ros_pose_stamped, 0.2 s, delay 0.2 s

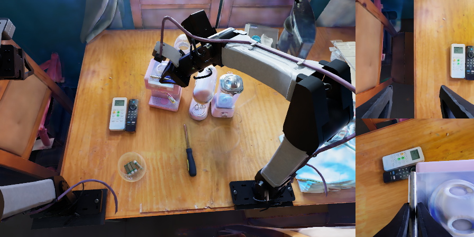R 333 -3 200, 11 69 -71, 96 -27 -11, 8. L 279 350 315, 47 1 -88, 0 -100 -1, 48. Camera -78 -3 716, 46 -6 -89, -6 -100 4
right_pose: {position: {x: 0.3329, y: -0.0025, z: 0.1995}, orientation: {x: -0.750, y: -0.541, z: -0.269, w: 0.268}}
right_gripper: {position: 0.0075}
left_pose: {position: {x: 0.2789, y: 0.3501, z: 0.3147}, orientation: {x: -0.970, y: 0.001, z: -0.243, w: 0.007}}
left_gripper: {position: 0.0483}

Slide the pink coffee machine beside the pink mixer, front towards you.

right_pose: {position: {x: 0.3332, y: -0.0036, z: 0.1994}, orientation: {x: -0.751, y: -0.544, z: -0.267, w: 0.263}}
right_gripper: {position: 0.0246}
left_gripper: {position: 0.0494}
